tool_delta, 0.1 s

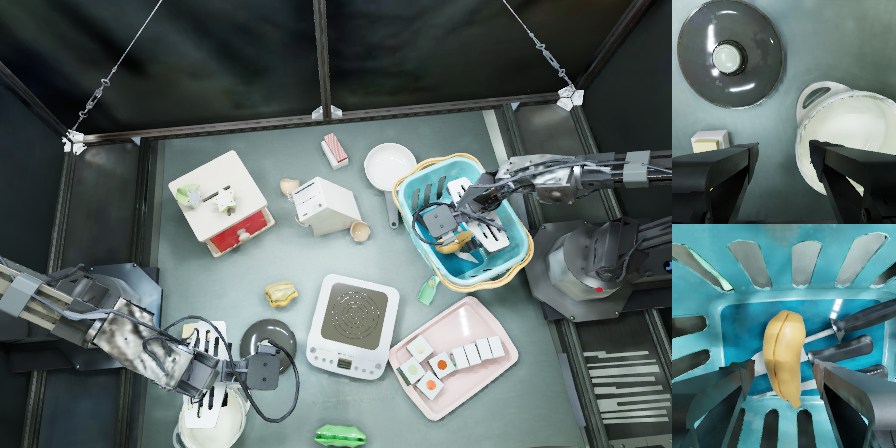R 232 826 306, -17 98 -11, -39 4 92, 43. L -210 777 41, 2 100 -1, 1 -1 -100, 37. Camera 878, -2 93 38, 100 2 0

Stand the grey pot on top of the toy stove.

R495497503501499502502 L480509510501498501499
